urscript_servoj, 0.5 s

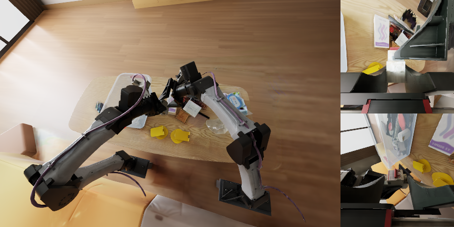R joints 40 133 128 -44 -42 56, 332 152 216, -6 83 -55, -1 -56 -83, 68. L joints -21 65 55 -29 4 -39, 295 160 210, 70 -34 -63, 5 -85 52, 35. Camera 54 -2 728, 38 19 -90, 23 -97 -11
servoj([0.7064, 2.3151, 2.2420, -0.7708, -0.7375, 0.9759]) # right
rq_move(56) # right
servoj([-0.3721, 1.1341, 0.9605, -0.5103, 0.0626, -0.6760]) # left
rq_move(152) # left

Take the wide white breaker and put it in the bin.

servoj([0.5664, 2.0306, 1.9437, -0.8304, -0.8167, 0.8329]) # right
rq_move(53) # right
servoj([-0.0844, 1.2730, 1.2405, -0.7598, 0.2135, -0.3957]) # left
rq_move(255) # left
